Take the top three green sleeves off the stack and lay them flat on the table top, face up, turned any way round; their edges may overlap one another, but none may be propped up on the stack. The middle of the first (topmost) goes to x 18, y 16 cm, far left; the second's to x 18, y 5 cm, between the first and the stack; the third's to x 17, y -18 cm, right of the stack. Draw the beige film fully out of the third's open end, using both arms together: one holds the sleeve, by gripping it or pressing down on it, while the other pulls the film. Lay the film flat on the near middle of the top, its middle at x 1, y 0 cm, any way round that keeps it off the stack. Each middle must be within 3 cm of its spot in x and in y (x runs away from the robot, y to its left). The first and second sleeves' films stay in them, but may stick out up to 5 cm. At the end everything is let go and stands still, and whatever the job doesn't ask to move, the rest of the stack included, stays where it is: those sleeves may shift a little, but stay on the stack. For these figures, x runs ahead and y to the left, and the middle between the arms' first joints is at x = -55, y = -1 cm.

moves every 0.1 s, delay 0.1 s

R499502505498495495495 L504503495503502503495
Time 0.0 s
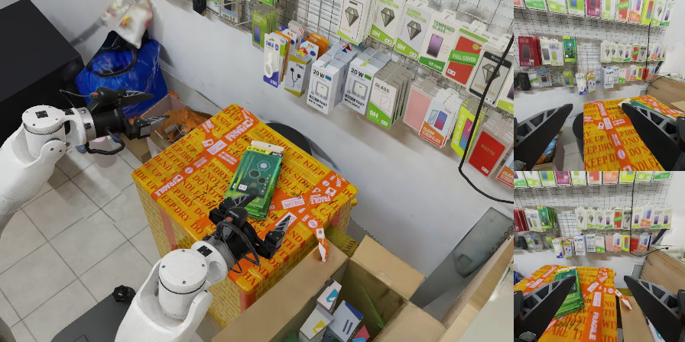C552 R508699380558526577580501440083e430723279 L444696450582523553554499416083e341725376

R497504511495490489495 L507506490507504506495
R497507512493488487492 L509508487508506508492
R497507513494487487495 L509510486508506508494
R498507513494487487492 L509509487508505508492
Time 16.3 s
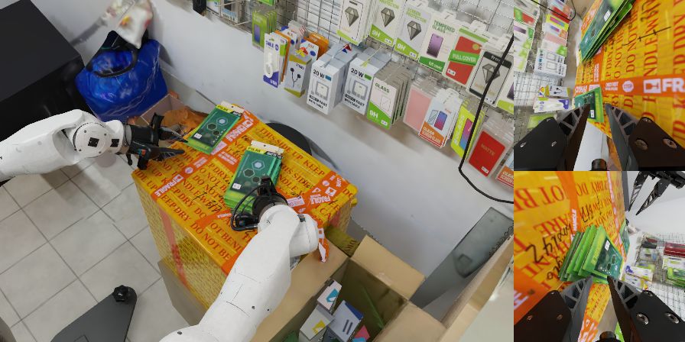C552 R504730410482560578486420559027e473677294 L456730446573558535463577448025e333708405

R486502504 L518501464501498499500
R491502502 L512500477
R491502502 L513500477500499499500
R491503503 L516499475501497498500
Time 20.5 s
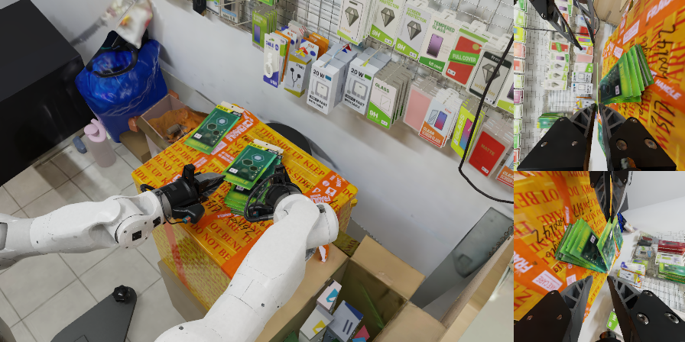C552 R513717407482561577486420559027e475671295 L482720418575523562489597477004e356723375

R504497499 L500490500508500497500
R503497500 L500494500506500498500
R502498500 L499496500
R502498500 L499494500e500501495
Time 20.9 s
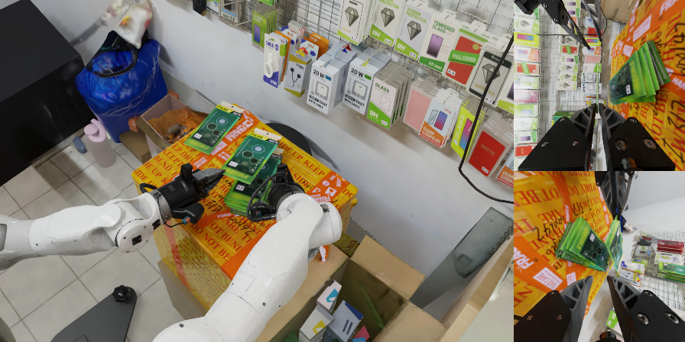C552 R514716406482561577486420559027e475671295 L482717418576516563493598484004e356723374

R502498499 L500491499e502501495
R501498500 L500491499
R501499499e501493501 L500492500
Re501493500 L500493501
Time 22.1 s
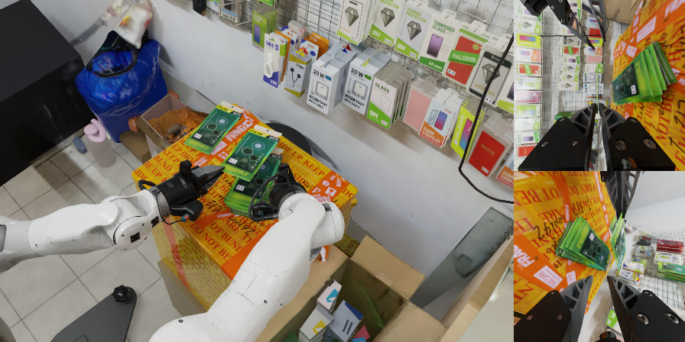C552 R514715406482561578486420559027e475669295 L482714418576516563493599485004e355723375

hold
L493500513499501501496
L486500526497501501496
L481499535497501501496
L488500521
L487502522498501502496
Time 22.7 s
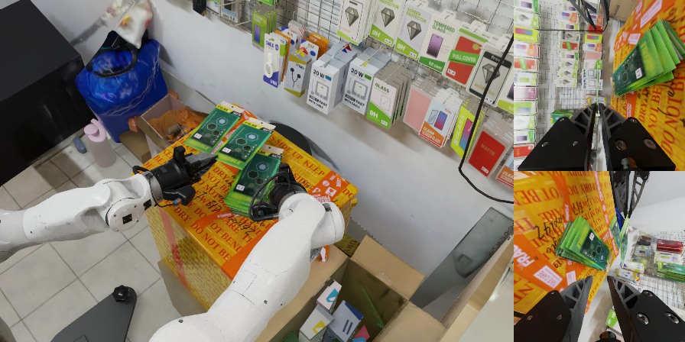C552 R515715406482560578486420559027e475669295 L476714429576519562491598482004e351723379

L486504525496502502496
L481503535496501502496
L489502520497502501496
L490503517496502502496
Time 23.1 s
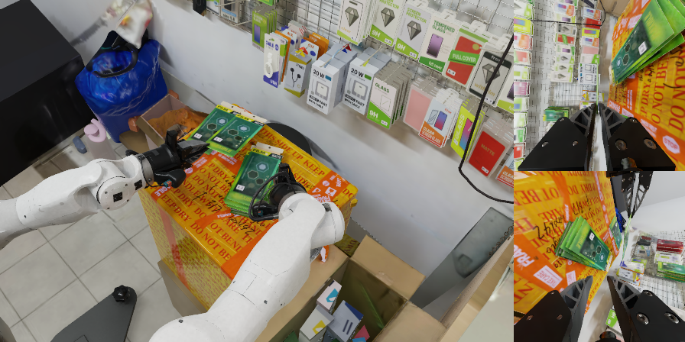C552 R515715406482560578486420559027e475669295 L471715439577524559488597477004e347722384

L490507517494504504496
L491513516492502505496
L497521505491500505496
L501529500490500506514
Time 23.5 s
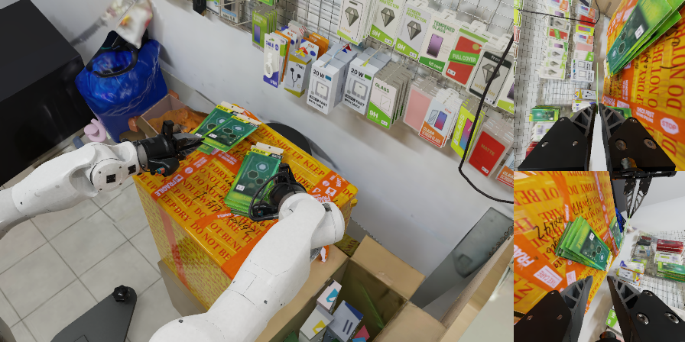C552 R515715406482560578486420559027e475669295 L468721444577535553481593467004e346720387

L502532501489500506509
R500504498501501501500e501497496 L501529502487500507513
R499508495501503502500e502498490 L500526499486500508506
R499513492499504501500 L500519500485500508506
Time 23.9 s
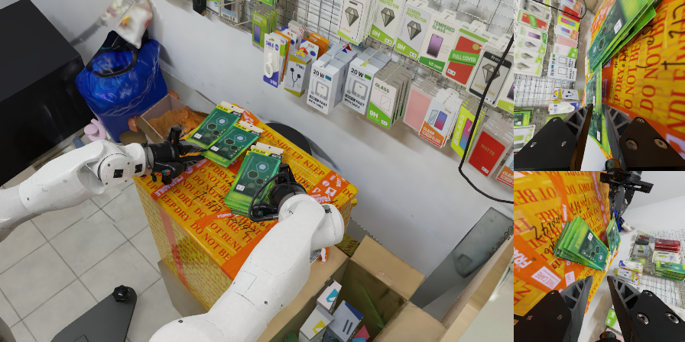C552 R515716405483559579488419558027e475669294 L468732444573551545471583452018e349719388

R497511494500503501500 L500519499483500509500
R496512494500503502500 L498509498490499505500
R498513493500504502500 L497503495
R498512494500503502500 L494501488500500500505e490502500
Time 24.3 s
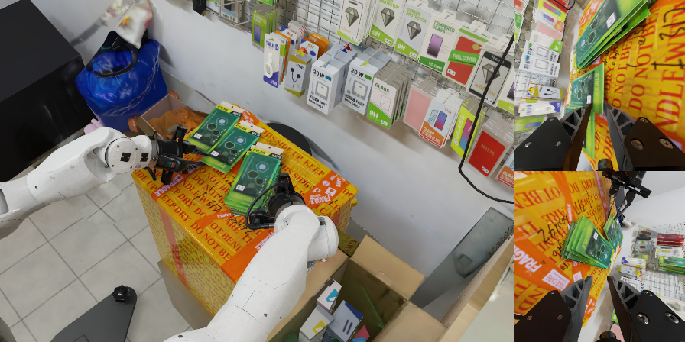C552 R515720403487559580493419558027e476670289 L467737443568563537466573440021e352718390

R497512494500503502500 L492500484500501500505e487503499
R498511494500504502500 L491490483502501499500
R497512493500504502500 L492481483503500498500
R497511494501503502500 L496486492506503503500
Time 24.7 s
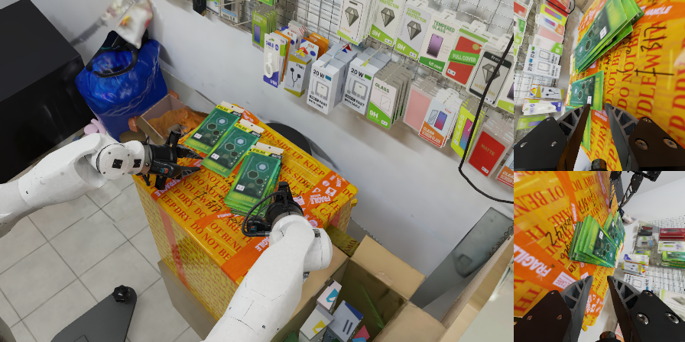C552 R514724400490558581498419558027e476672285 L464733437569561539467575442025e349718390

R497511494501503502500 L499497501507506508500
R498511494500504502500 L502501513508506510500
R497511494500504502500 L503503519508506510500
R498507497 L502503513505503506500
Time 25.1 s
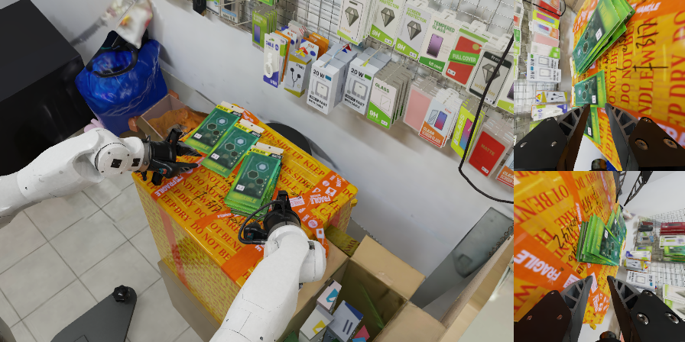C552 R514728398493557582503418557027e475673281 L465732441565564540454576454025e349715394

R498505498 L502504512503502504500
R499503498500501501500 L503505511502502503500
R499504498 L503503513502502503500
R499504498 L502504510502502503500
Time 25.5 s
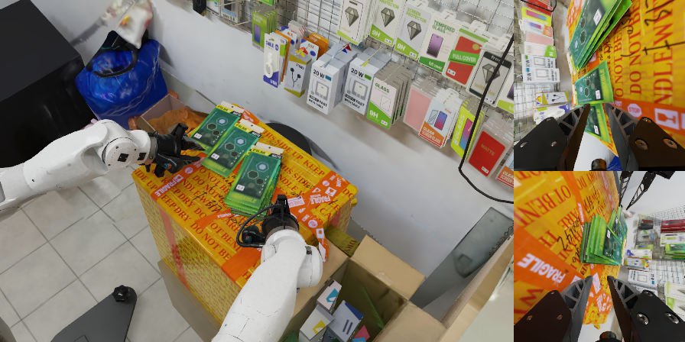C552 R513729397493557582505418557027e475674280 L466733446563566541449575458025e352712398

R499503499500501501500 L502503508502501503500
R500503498 L502503507
R499503498 L502502506501501502500
R499503499 L502503506501502502500
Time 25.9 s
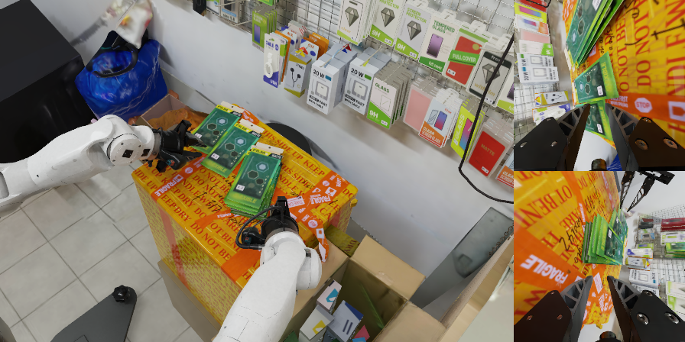C552 R513730397494557582506418557027e475674280 L466733449561566543447575460025e353711399

R499503499 L502503505
R500502499 L501502503
hold
hold
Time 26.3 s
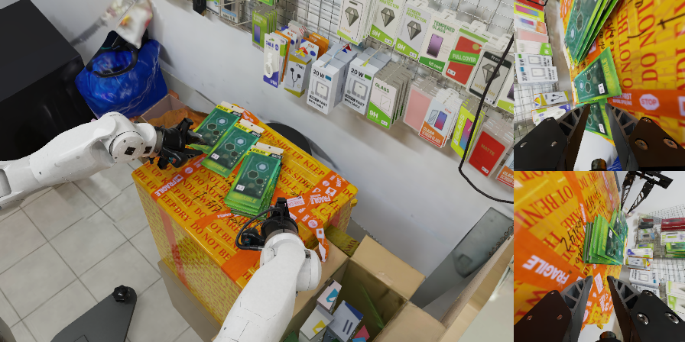C552 R513730397494557582506418557027e475674279 L467733451561567542446574461025e354710400

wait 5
L503508499501502501500
L505516499501503501500
L506513497
L506506495
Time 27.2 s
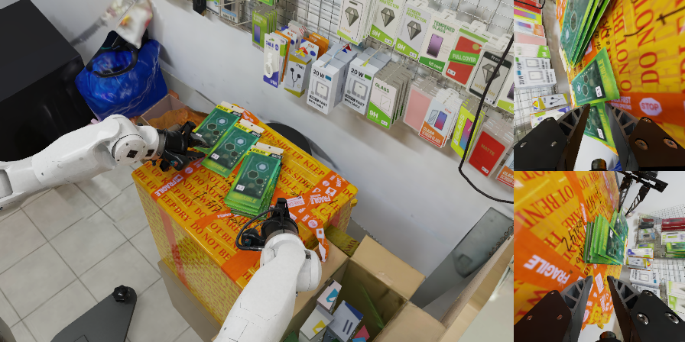C552 R513731397494557582506418557027e475674279 L468737450562567541444574463025e355710399

L510501493
L513499493
L513500493
L511500494
